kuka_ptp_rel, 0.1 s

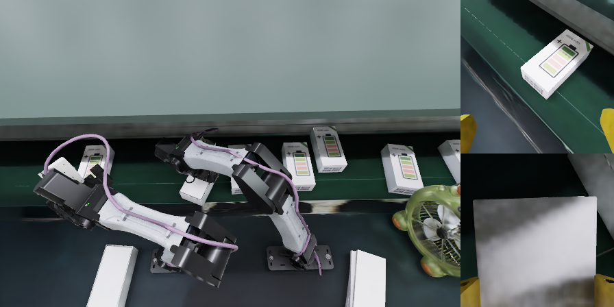R joints 56 120 92 -56 26 78, 294 127 75, 42 -17 -89, -39 -92 -1, 77. L joints 67 57 48 -29 16 11, 162 449 226, 55 59 -59, 74 -67 2, 94. Camera -138 28 849, 54 0 -84, -2 -100 -1

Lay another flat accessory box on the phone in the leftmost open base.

R: PTP_REL {A1 -0.01, A2 -0.03, A3 -0.04, A4 0.00, A5 0.08, A6 -0.05}
R: GRIP(36.8)
L: GRIP(94.4)
